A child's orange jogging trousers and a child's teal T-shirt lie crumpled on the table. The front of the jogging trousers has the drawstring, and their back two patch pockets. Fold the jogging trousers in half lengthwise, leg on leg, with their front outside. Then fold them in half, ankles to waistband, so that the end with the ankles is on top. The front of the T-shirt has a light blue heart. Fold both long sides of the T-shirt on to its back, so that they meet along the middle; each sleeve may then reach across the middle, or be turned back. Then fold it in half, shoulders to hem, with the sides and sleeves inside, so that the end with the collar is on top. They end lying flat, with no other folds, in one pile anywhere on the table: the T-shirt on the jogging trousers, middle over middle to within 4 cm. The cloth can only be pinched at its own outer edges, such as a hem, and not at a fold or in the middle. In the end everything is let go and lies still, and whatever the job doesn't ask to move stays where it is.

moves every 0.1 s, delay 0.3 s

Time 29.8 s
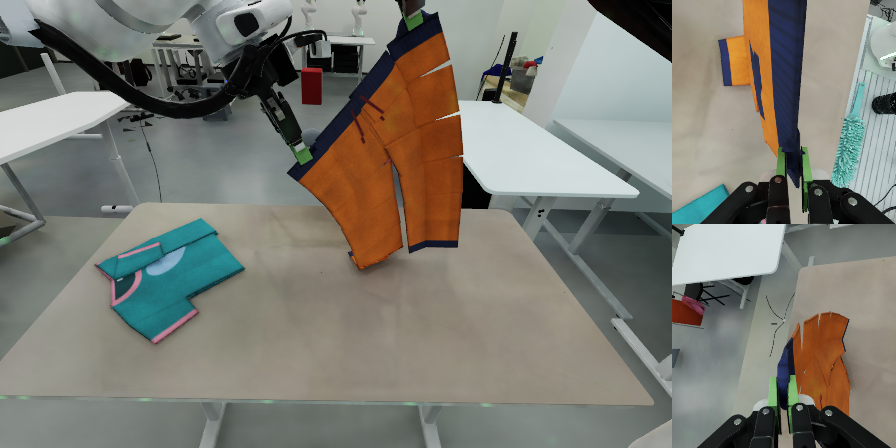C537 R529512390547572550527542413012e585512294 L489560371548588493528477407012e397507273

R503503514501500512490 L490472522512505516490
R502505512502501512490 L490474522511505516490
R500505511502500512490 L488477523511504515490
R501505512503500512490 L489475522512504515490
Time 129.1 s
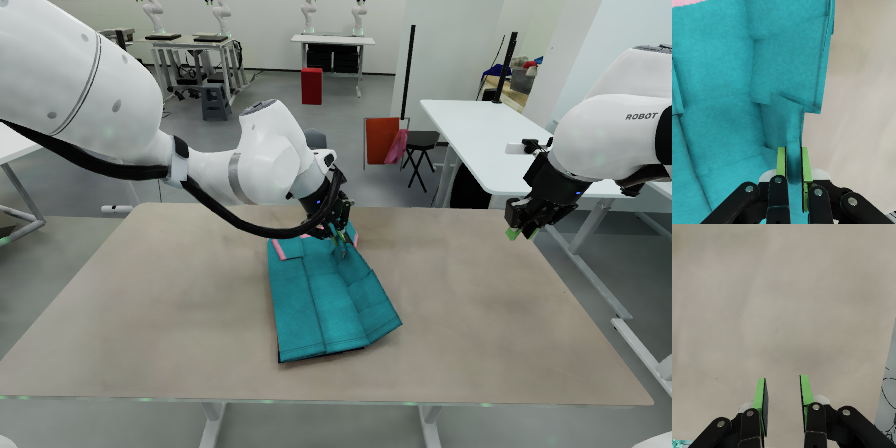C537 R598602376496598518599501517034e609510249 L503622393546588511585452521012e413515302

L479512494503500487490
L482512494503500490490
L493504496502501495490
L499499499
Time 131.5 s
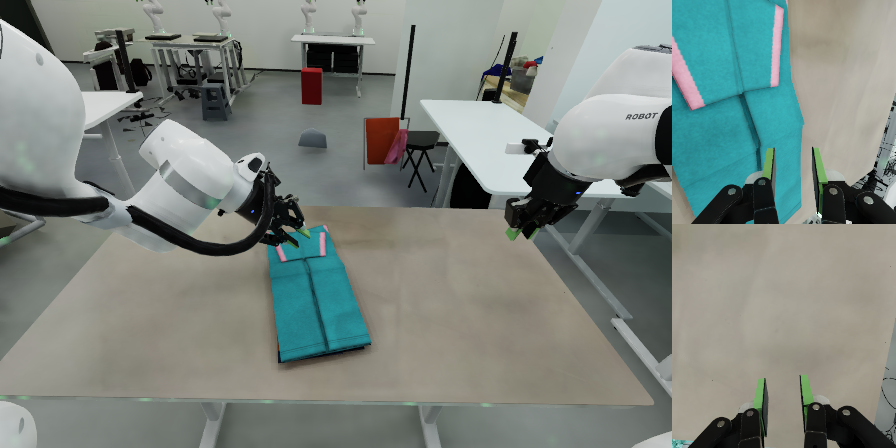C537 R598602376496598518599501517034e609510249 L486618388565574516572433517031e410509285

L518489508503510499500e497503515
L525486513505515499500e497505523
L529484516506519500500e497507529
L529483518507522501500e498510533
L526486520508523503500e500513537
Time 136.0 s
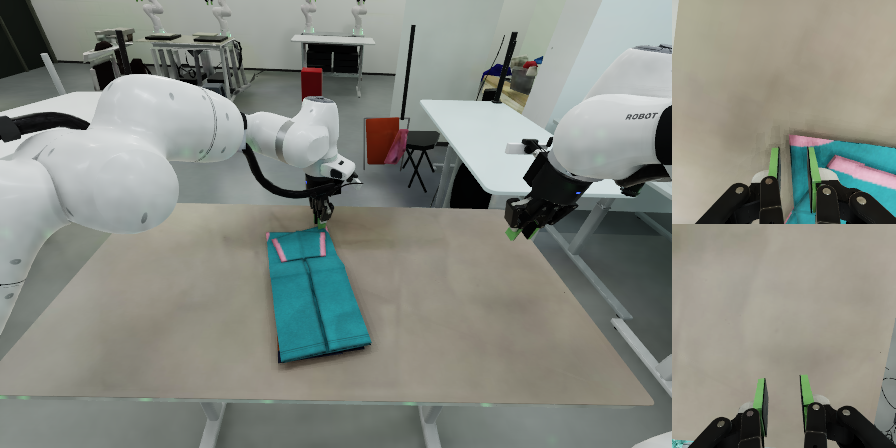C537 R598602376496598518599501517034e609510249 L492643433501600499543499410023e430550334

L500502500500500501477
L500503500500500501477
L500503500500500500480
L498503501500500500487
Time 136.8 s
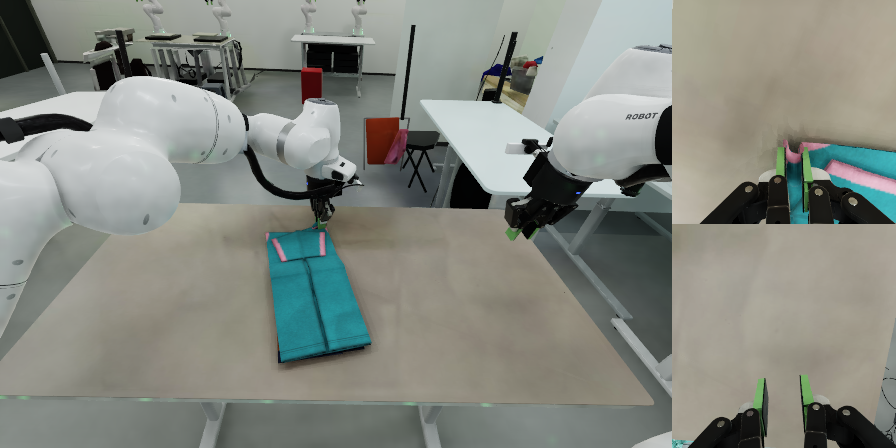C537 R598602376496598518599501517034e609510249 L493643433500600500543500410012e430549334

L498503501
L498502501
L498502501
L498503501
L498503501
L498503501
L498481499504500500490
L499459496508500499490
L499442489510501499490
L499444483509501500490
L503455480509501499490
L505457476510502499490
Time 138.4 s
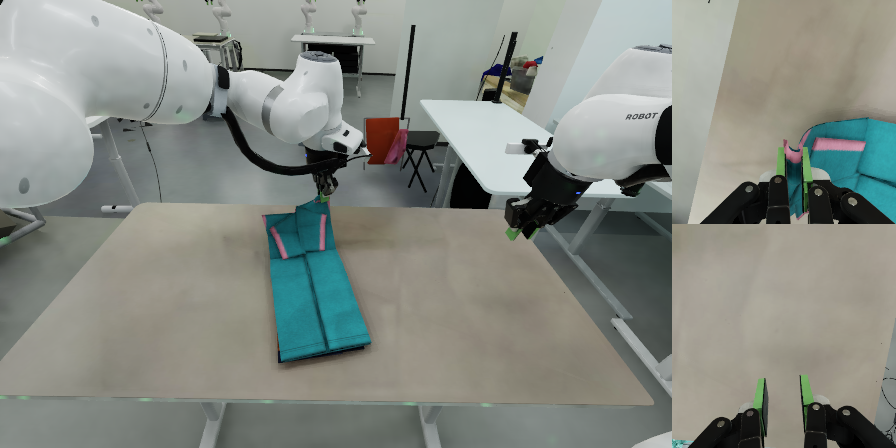C537 R598602376496598518599501517034e609510249 L495610423503597523540519411012e423525314

L505479468506502500490
L505482470506502501490
L505485469506502501490
L506487468506502501490
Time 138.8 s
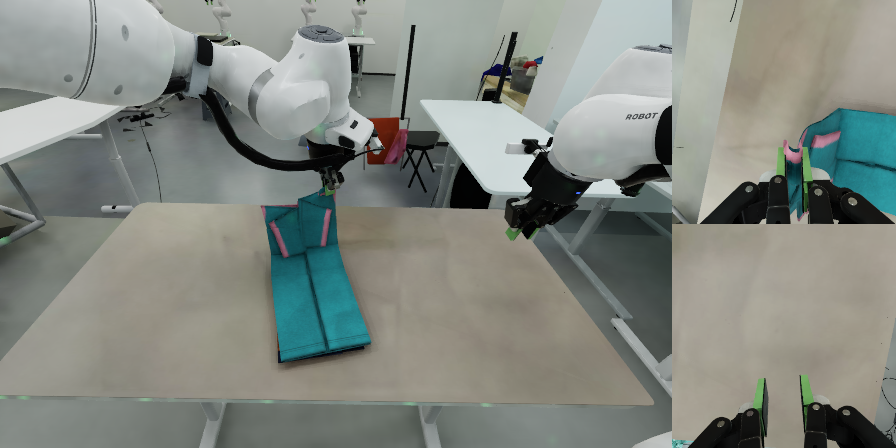C537 R598602376496598518599501517034e609510249 L499598409505594533537529412012e419515299

L505490467506502501490
L506491467506502501490
L506495467506502501490
L506496467506503501490
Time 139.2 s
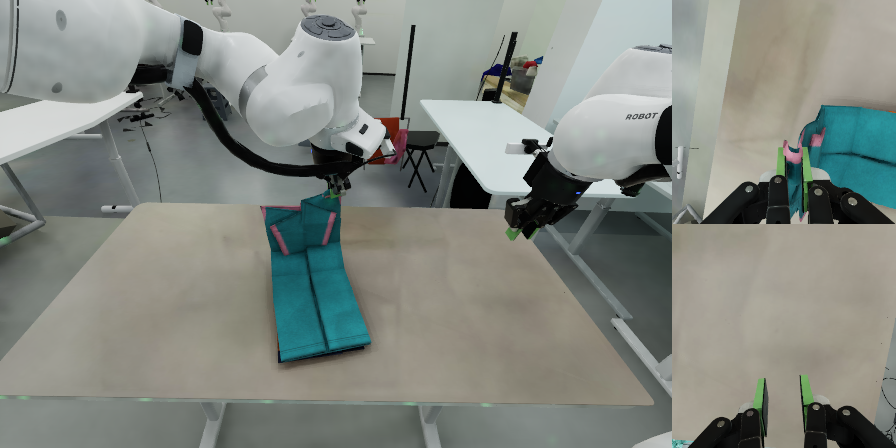C537 R598602376496598518599501517034e609510249 L502592397505591541533537413012e415511289

L506499466506503502490
L506500466506502502490
L506503467506502502490
L506505468506502502490
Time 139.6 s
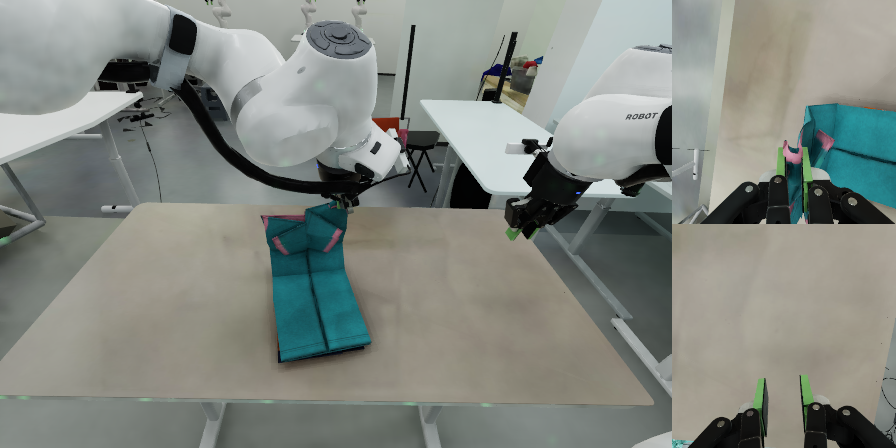C537 R598602376496598518599501517034e609510249 L506591383505588548529544415012e412509280

L505509468506502502490
L505509468506502503490
L505512470506502503490
L505514472506502503490
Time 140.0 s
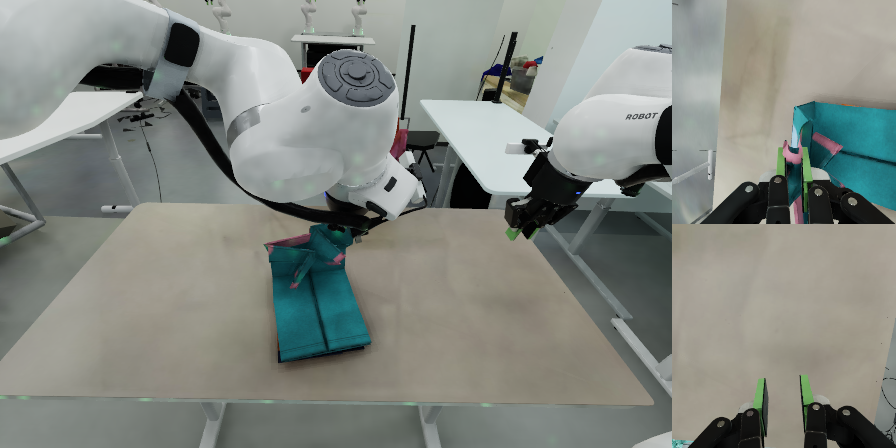C537 R598602376496598518599501517034e609510249 L510593369505584554525552418012e410508273

L504517473506502503490
L504518473506502503490
L503520476506501503490
L504523477505501503490
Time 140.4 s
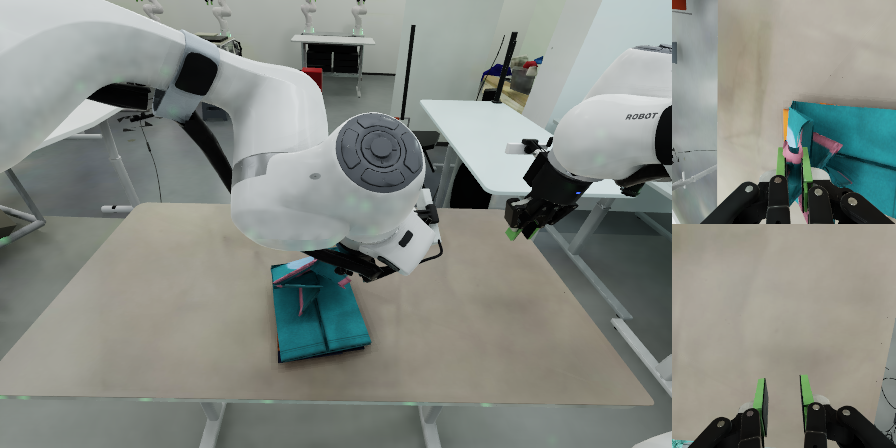C537 R598602376496598518599501517034e609510249 L513599357504580560519559421012e410508270

L504526481504501503490
L504526484503501502490
L502524490503499500490
L501524493
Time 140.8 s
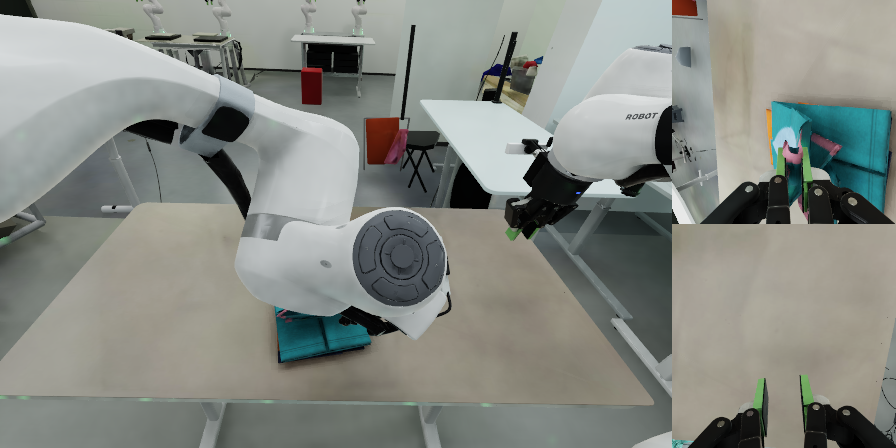C537 R598602376496598518599501517034e609510249 L515609347502576565515564425012e413508271

L500524495501498499490
L501525495501498498490
L500514498
L500505500
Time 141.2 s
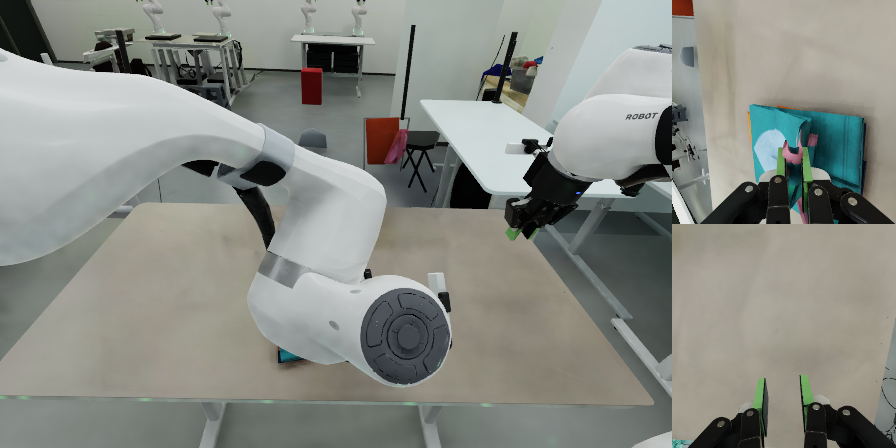C537 R598602376496598518599501517034e609510249 L516620343501575567516565426012e417509275

L498498500500500500519
L499498500500500500519
L498499498500500501519
L498499498500500501510
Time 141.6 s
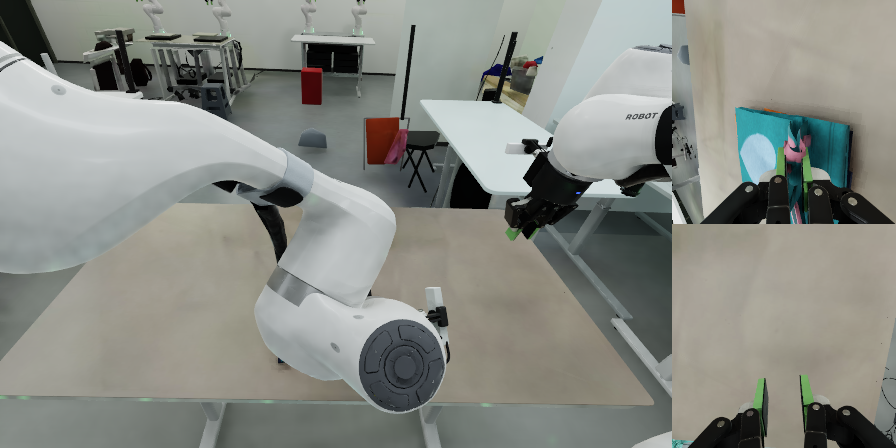C537 R598602376496598518599501517034e609510249 L516624342502574567518566427012e419510277

L499499496
L500498496
L500476493
L501454491
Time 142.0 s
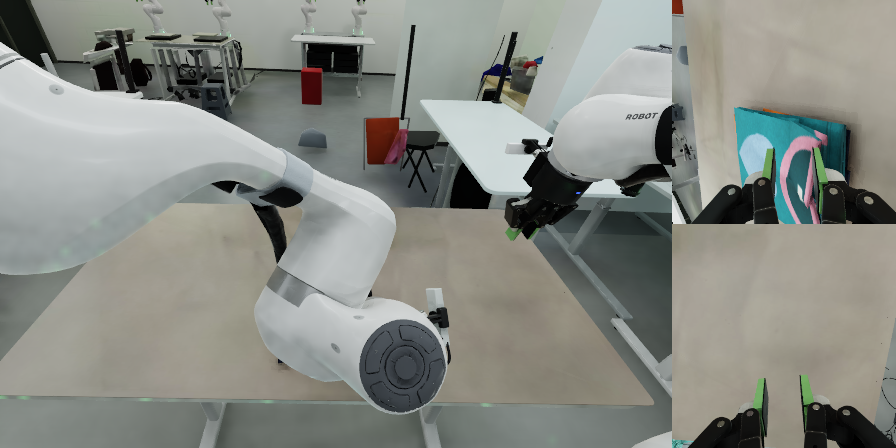C537 R598602376496598518599501517034e609510249 L517624341502574567517565426031e418509276

L499461494
L496489497
L497510501
L500502503
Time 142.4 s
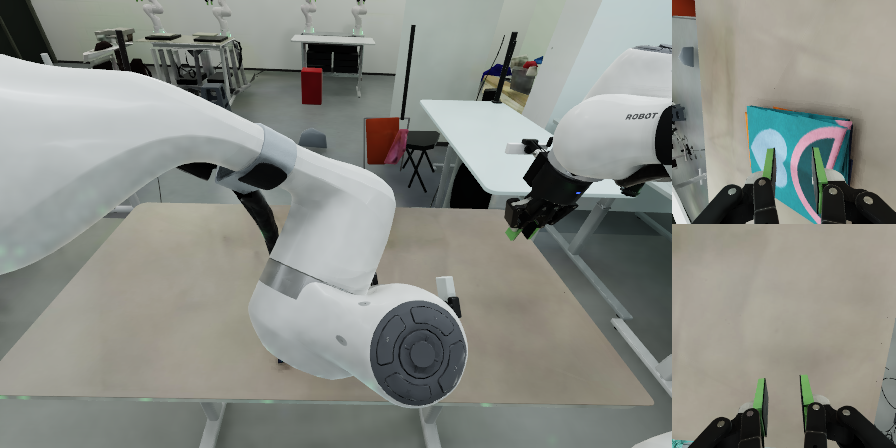C537 R598602376496598518599501517034e609510249 L518610338503574568517566427031e415509272

L500495501
L498499500
L499502500
L499501500
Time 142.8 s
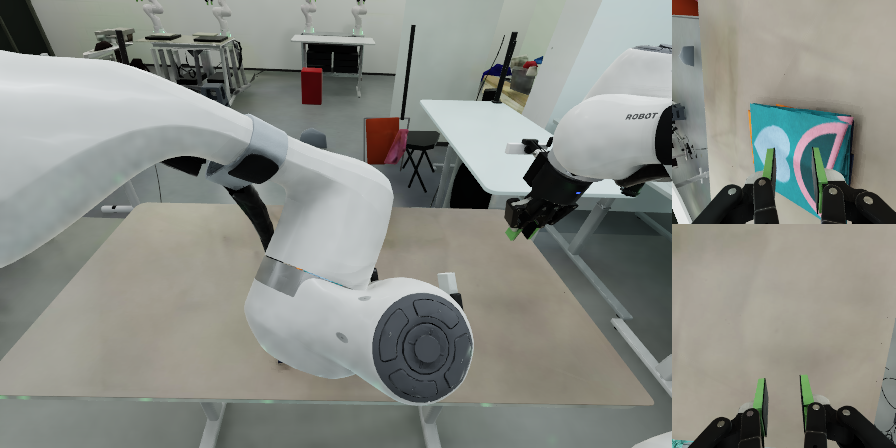C537 R598602376496598518599501517034e609510249 L517612339502574567517566427031e414508270

L494500506500498500500e499500500
L478499522498492500500e496499499
L454497543494484501500e491498497
L431494558491478500500e486498494
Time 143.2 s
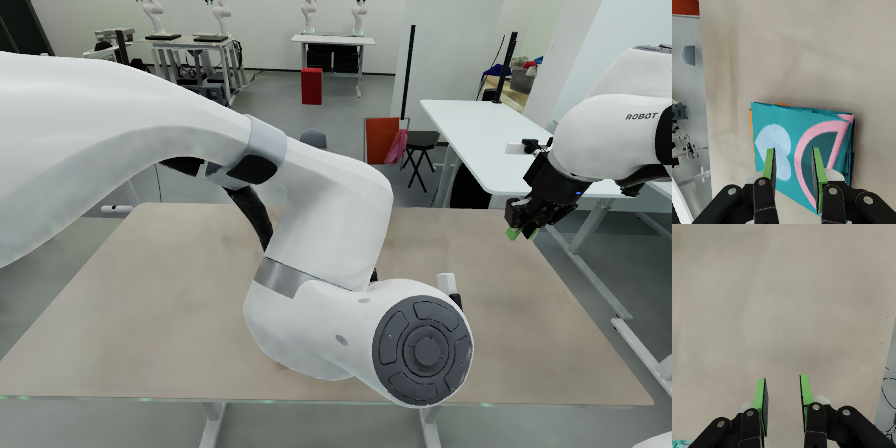C537 R598602376496598518599501517034e609510249 L516612339501574567518566427031e413508270

L413493562488474498500e483498491
L400493556487471496500e481498487
L392492547485469492500e482499484
L392490535486469488500e483500481
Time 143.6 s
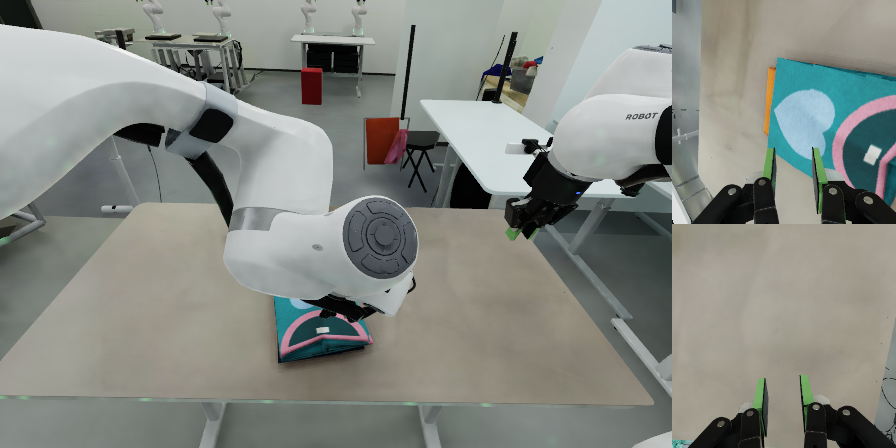C537 R598602376496598518599501517034e609510249 L489611361482581556541557429031e409508268

L396489522487471483500e484501477
L404489511490473481500e487502475
L417490504493476480500e491503475
L432490499496480481500e495504478
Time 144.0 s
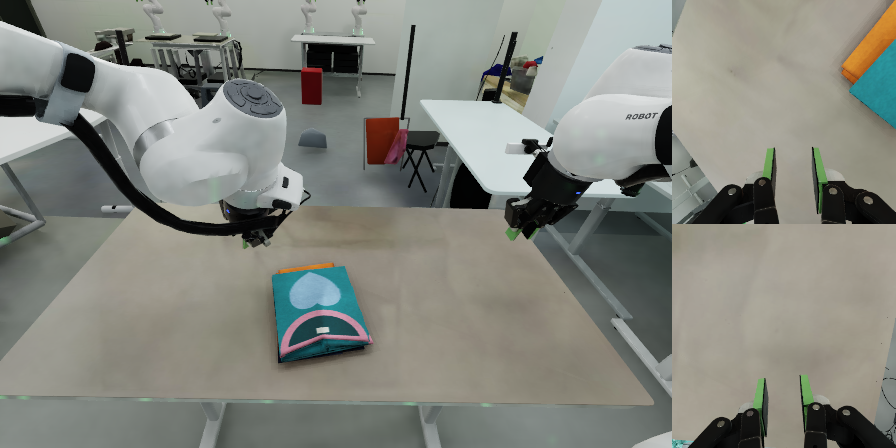C537 R598602376496598518599501517034e609510249 L444607377477593527579534449031e403508262

L448490496498484482500e497504481
L462491496500488486500e499503484
L479495497500494492500e500502491
L494499498e500501497
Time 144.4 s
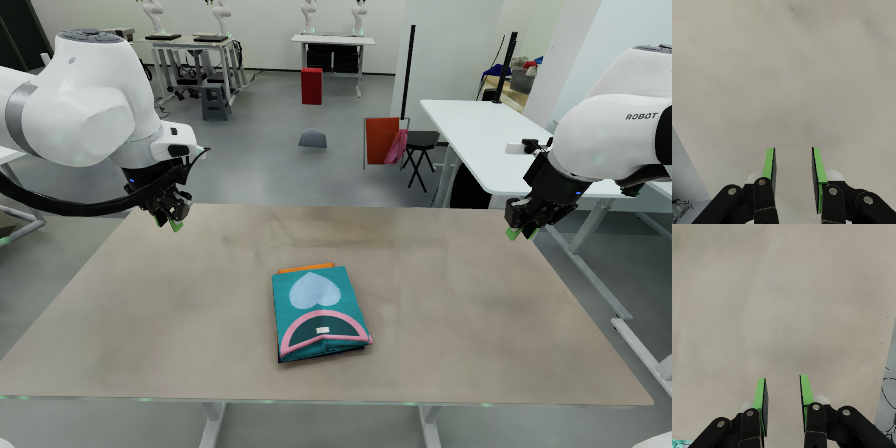C537 R598602376496598518599501517034e609510249 L413602378498599517597506476031e400509253

hold
hold
hold
hold
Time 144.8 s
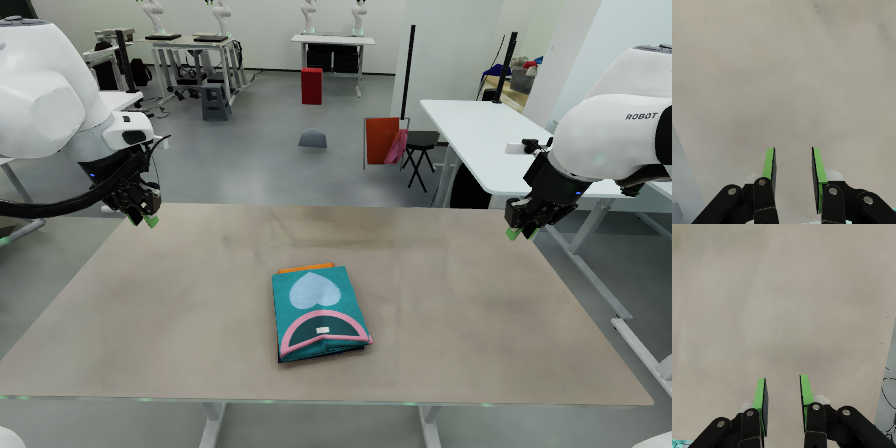C537 R598602376496598518599501517034e609510249 L408601377504598517598499482031e399509250

hold
hold
hold
hold
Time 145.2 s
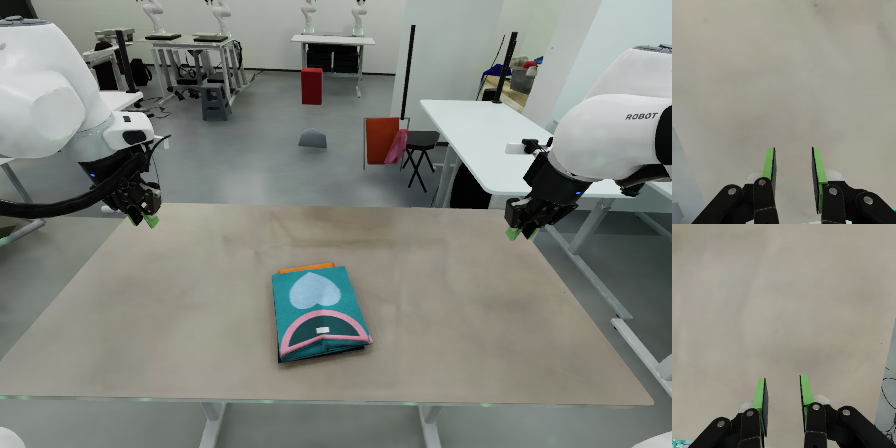C537 R598602376496598518599501517034e609510249 L408601377504598517598499482031e399509250

hold
hold
hold
hold
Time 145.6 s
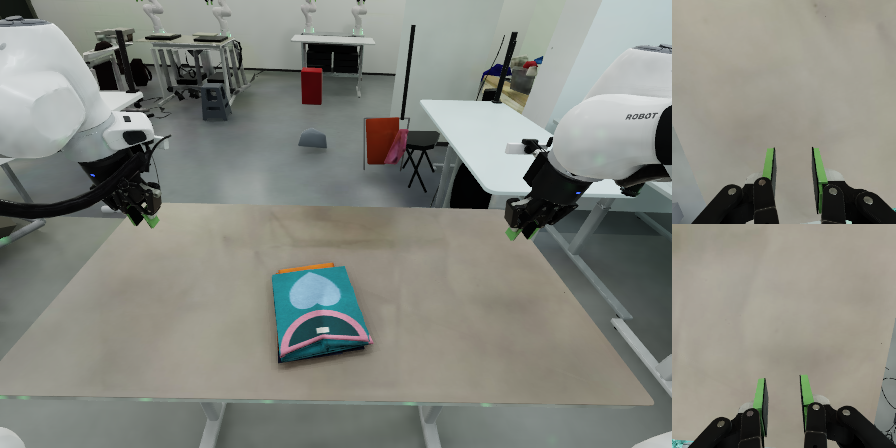C537 R598602376496598518599501517034e609510249 L408601377504598517598499482031e399509250

hold
hold
hold
hold
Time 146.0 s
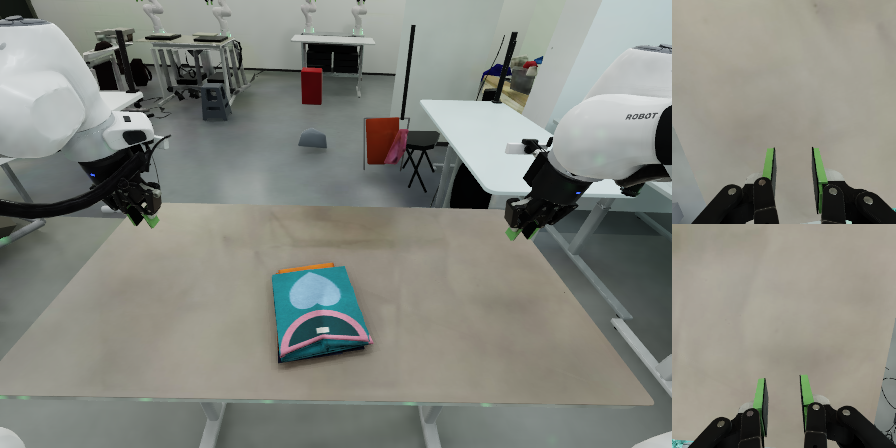C537 R598602376496598518599501517034e609510249 L408601377504598517598499482031e399509250

done
